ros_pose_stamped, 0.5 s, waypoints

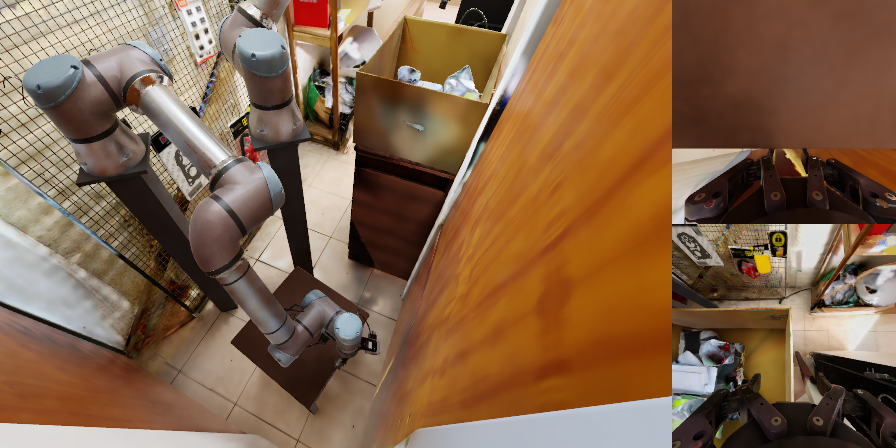R 340 -916 334, 7 8 -99, 74 -68 0, 88. L -539 -270 -374, -3 -2 -100, 61 -80 0, 44. Camera -752 -154 746, 55 -18 -81, -30 -95 0
right_pose: {position: {x: 0.3404, y: -0.9159, z: 0.3344}, orientation: {x: -0.914, y: -0.401, z: -0.048, w: 0.023}}
right_gripper: {position: 0.0876}
left_pose: {position: {x: -0.5392, y: -0.2703, z: -0.3740}, orientation: {x: 0.948, y: 0.319, z: -0.017, w: 0.007}}
left_gripper: {position: 0.0440}

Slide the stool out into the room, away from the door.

right_pose: {position: {x: 0.3403, y: -0.9160, z: 0.3343}, orientation: {x: -0.914, y: -0.401, z: -0.048, w: 0.023}}
left_pose: {position: {x: -0.4336, y: -0.1524, z: -0.3718}, orientation: {x: 0.948, y: 0.319, z: -0.014, w: 0.005}}
left_gripper: {position: 0.0442}
